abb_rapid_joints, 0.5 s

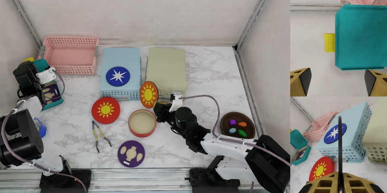R joints 47 68 18 35 9 36, 274 -68 166, 79 56 -25, 37 -76 -54, 4. L joints 22 89 46 22 -6 89, 427 484 184, 83 41 -37, -33 -16 -93, 65. Camera -170 -2 969, 51 -2 -86, -1 -100 1
T_ROB_R: MoveAbsJ [46.5,68.4,18.4,34.9,8.9,36.2], vmax, fine, tool0;
T_ROB_R: g_MoveTo 3.7;
T_ROB_L: MoveAbsJ [21.9,88.9,45.8,21.8,-5.9,88.5], vmax, fine, tool0;
T_ROB_L: g_MoveTo 64.7;

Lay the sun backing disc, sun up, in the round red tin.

T_ROB_R: MoveAbsJ [49.5,62.1,14.6,27.7,1.9,76.3], vmax, fine, tool0;
T_ROB_R: g_MoveTo 0.0;
T_ROB_L: g_MoveTo 65.8;
